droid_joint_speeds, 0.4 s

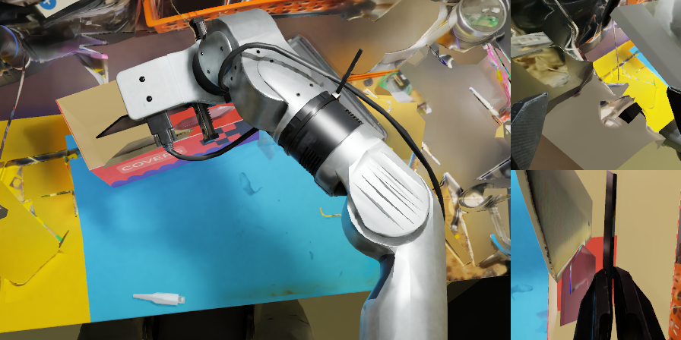R joints -88 -21 78 40 22 17 66, 342 18 92, -2 33 -94, 93 35 10, 3. L joints 57 70 89 -3 -47 42 -82, 160 354 254, 70 -40 -59, -47 -88 4, 82. Camera 134 6 846, 17 -9 -98, 0 -100 9

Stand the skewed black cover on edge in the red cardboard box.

[0.03, -0.07, 0.00, -0.17, 0.01, 0.08, -0.04, 1.00, 0.00, 0.00, 0.00, 0.00, 0.00, 0.00, 0.00, 0.00]
